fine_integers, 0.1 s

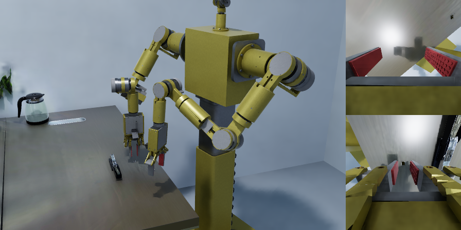R 331 -203 53, -3 -8 -100, 95 -32 0, 26. L 380 80 99, 4 -6 -100, -85 -53 0, 83. Base. Camera 1124 1330 872, -52 -78 -34, -83 55 0
33077,-20264,5298,25113,18049,-1045,2580,37997,8002,9941,27185,-14987,930,8300,0,0,0

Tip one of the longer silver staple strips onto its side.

33086,-20240,5149,25100,18045,-1059,2540,37997,8016,9940,27192,-14992,919,8300,-4,-2,-5
